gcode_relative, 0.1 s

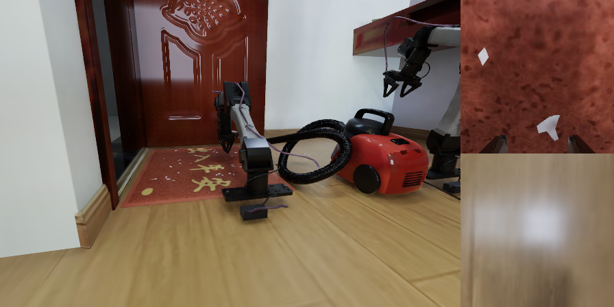R 271 -390 319, 47 1 -89, 2 -100 0, 90. L 501 332 53, 0 -3 -100, -100 -7 0, 28. Camera -569 560 306, 95 -22 -24, -23 -97 0

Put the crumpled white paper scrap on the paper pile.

T2 G91 G1 X1.2 Y0.4 Z-1.8 A0.0 B0.1 C-0.2 S28.5
